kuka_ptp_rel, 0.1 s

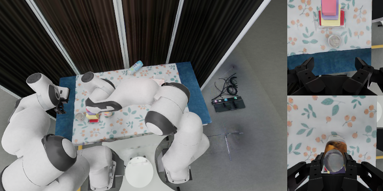R joints 29 17 23 -115 -8 130 105, 371 212 190, -1 -1 -100, -100 5 1, 39. L joints 8 -21 20 -149 9 129 69, 357 443 239, 0 -1 -100, -100 5 0, 85. Camera -92 -37 1173, 46 -3 -89, -8 -100 -1

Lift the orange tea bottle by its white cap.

R: PTP_REL {A1 0.10, A2 0.34, A3 -0.13, A4 -0.16, A5 -0.20, A6 0.47, A7 0.13}
R: GRIP(0.8)
